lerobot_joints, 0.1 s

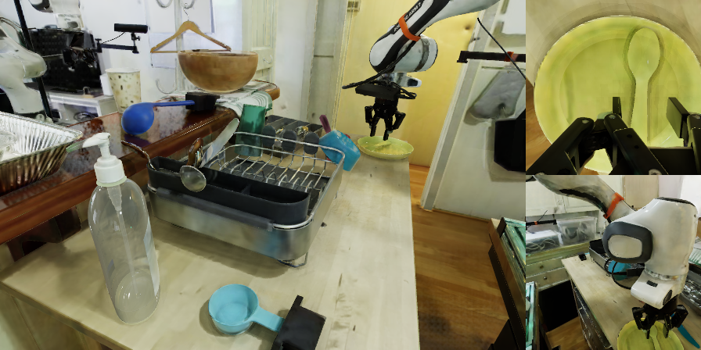R joints -36 28 -13 -107 8 134 64, 428 -473 54, -1 1 -100, 89 -46 -1, 44. Camera 392 585 378, 37 -81 -45, -91 -42 2
{"j1.pos": -35.9, "j2.pos": 28.1, "j3.pos": -13.0, "j4.pos": -106.6, "j5.pos": 8.1, "j6.pos": 133.9, "j7.pos": 64.1, "grip.pos": 52}

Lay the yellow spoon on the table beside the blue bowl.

{"j1.pos": -36.5, "j2.pos": 29.3, "j3.pos": -12.7, "j4.pos": -106.3, "j5.pos": 8.6, "j6.pos": 135.3, "j7.pos": 63.0, "grip.pos": 52}
